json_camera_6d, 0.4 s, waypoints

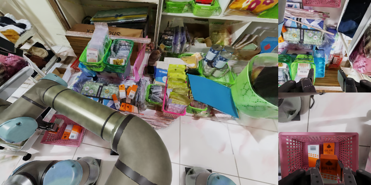R -452 190 590, 3 51 86, -100 -7 7, 35. L -433 -137 384, 6 5 100, -100 -6 6, 49. Camera 757, -2 -51 -86
{"right": {"position": [-0.452, 0.190, 0.590], "rotation": [-0.095, 0.858, -0.505, -0.995, -0.067, 0.073], "gripper": 0.035}, "left": {"position": [-0.433, -0.137, 0.384], "rotation": [-0.059, 0.997, -0.045, -0.997, -0.057, 0.058], "gripper": 0.049}}

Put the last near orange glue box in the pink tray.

{"right": {"position": [-0.457, 0.191, 0.590], "rotation": [-0.088, 0.856, -0.509, -0.996, -0.062, 0.069], "gripper": 0.035}, "left": {"position": [-0.433, -0.136, 0.384], "rotation": [-0.060, 0.997, -0.047, -0.997, -0.057, 0.059], "gripper": 0.050}}
